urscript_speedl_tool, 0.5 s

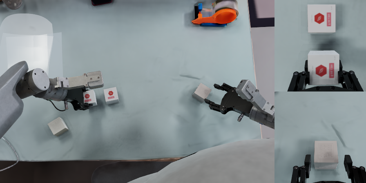R 251 918 248, -71 50 49, 57 0 82, 54. L -165 925 238, 42 90 9, 20 1 -98, 39. Camera 985, 0 96 27, 100 0 0

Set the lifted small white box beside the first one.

speedl(in_tool([-0.027, -0.003, 0.038, 0.01, 0.00, -0.01]), a=5) # right
rq_move(25) # right
speedl(in_tool([-0.003, -0.003, 0.044, 0.00, 0.00, 0.00]), a=5) # left
rq_move(255) # left
